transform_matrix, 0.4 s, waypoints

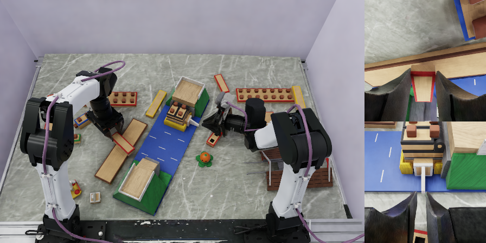R 369 -111 59, 41 88 -25, 91 -42 -1, 12. L 328 208 48, -3 1 -100, 69 -72 -3, 31. Camera -189 9 974, 52 -4 -85, -2 -100 3
right matrix: 0.111 0.905 0.410 0.369 0.222 -0.425 0.878 -0.111 0.969 -0.007 -0.248 0.059; gripper: 0.012
left matrix: 0.720 0.693 -0.028 0.328 0.694 -0.720 0.012 0.208 -0.012 -0.029 -1.000 0.048; gripper: 0.031

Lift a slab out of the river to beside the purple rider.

right matrix: 0.111 0.905 0.410 0.369 0.222 -0.424 0.878 -0.111 0.969 -0.007 -0.249 0.059; gripper: 0.011
left matrix: 0.960 0.280 0.013 0.291 0.280 -0.960 -0.004 0.358 0.012 0.008 -1.000 0.059; gripper: 0.000
